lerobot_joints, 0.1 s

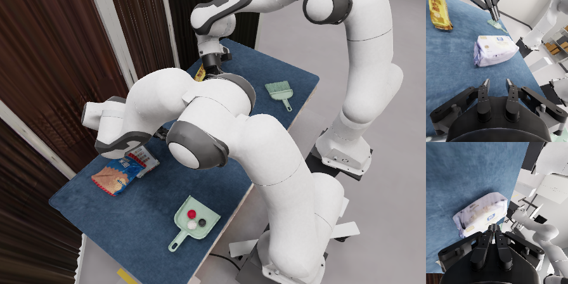R joints -8 32 11 -100 28 91 43, 495 -99 158, -59 51 -62, -77 -11 63, 1. L joints 1 38 2 -95 -35 93 71, 537 141 108, -49 -59 -64, -87 27 41, 40. Camera 75 522 936, 32 -45 -83, -81 -58 0
{"right_j1.pos": -7.8, "right_j2.pos": 31.8, "right_j3.pos": 11.1, "right_j4.pos": -100.1, "right_j5.pos": 27.7, "right_j6.pos": 90.9, "right_j7.pos": 43.1, "right_grip.pos": 2, "left_j1.pos": 1.3, "left_j2.pos": 38.0, "left_j3.pos": 2.0, "left_j4.pos": -95.3, "left_j5.pos": -35.3, "left_j6.pos": 93.4, "left_j7.pos": 71.0, "left_grip.pos": 47}

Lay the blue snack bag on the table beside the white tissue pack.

{"right_j1.pos": -5.7, "right_j2.pos": 29.2, "right_j3.pos": 12.2, "right_j4.pos": -103.2, "right_j5.pos": 29.3, "right_j6.pos": 96.0, "right_j7.pos": 43.9, "right_grip.pos": 1, "left_j1.pos": 2.0, "left_j2.pos": 40.1, "left_j3.pos": 2.2, "left_j4.pos": -90.4, "left_j5.pos": -32.2, "left_j6.pos": 91.3, "left_j7.pos": 74.9, "left_grip.pos": 47}
